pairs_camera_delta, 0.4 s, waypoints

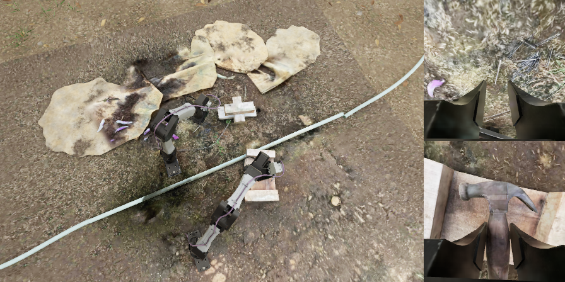R 297 188 1288, 64 17 75, 18 92 -35, 38. L -89 -120 1438, 12 11 99, 86 49 -16, 36. Camera 1512, 0 -33 -94

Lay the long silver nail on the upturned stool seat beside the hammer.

R: position x=-3 y=+2 z=+7 rotation rx=+0.6 ry=+0.6 rz=-0.5 grip=-38 | L: rotation rx=+0.1 ry=+0.1 rz=+0.0 grip=-1
